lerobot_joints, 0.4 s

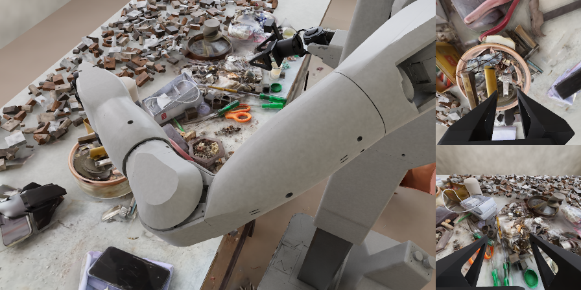R joints 28 -9 -2 126 -4 -36 5, 448 -241 182, 87 9 -48, 12 -99 3, 77. L joints 50 50 -62 -82 -23 -8 82, 621 300 168, -2 -3 -100, -81 59 0, 37. Camera 52 754 904, 32 -59 -74, -88 -48 0
{"right_j1.pos": 28.5, "right_j2.pos": -8.5, "right_j3.pos": -2.3, "right_j4.pos": 125.9, "right_j5.pos": -4.4, "right_j6.pos": -35.8, "right_j7.pos": 5.1, "right_grip.pos": 86, "left_j1.pos": 49.9, "left_j2.pos": 49.9, "left_j3.pos": -62.2, "left_j4.pos": -82.4, "left_j5.pos": -23.3, "left_j6.pos": -8.1, "left_j7.pos": 82.2, "left_grip.pos": 42}

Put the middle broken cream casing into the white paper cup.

{"right_j1.pos": 22.7, "right_j2.pos": -19.4, "right_j3.pos": 1.8, "right_j4.pos": 126.2, "right_j5.pos": -3.9, "right_j6.pos": -49.6, "right_j7.pos": 14.1, "right_grip.pos": 62, "left_j1.pos": 49.9, "left_j2.pos": 49.9, "left_j3.pos": -62.2, "left_j4.pos": -82.4, "left_j5.pos": -23.2, "left_j6.pos": -8.1, "left_j7.pos": 82.2, "left_grip.pos": 42}
